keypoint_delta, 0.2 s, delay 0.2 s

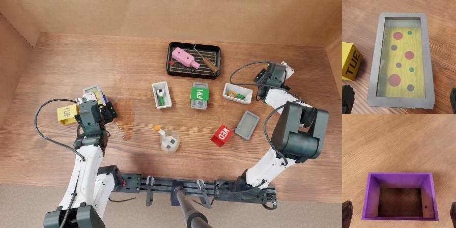R 474 767 459, 57 63 53, 68 0 -73, 91. L -290 736 307, -32 63 71, 91 -1 42, 94. Camera 858, 1 93 37, 100 -1 0

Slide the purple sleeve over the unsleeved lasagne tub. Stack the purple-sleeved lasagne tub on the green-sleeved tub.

R501511501490505500499505496 L499518501508507495498503495
